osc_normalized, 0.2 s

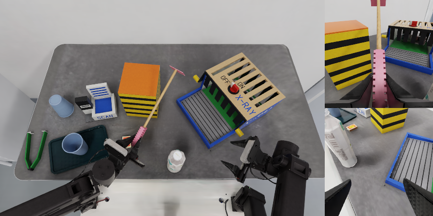R 168 -235 164, 42 70 -58, 85 -53 -2, 84. L 211 103 191, 82 -51 -25, -53 -85 -1, 18. Camera 2 8 893, 43 1 -90, 2 -100 0

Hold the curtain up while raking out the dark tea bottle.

[0.057, -0.157, 0.000, 0.005, 0.009, -0.168, -0.89, 0.000, 0.000, 0.000, 0.000, 0.000, 0.000, 1.00]
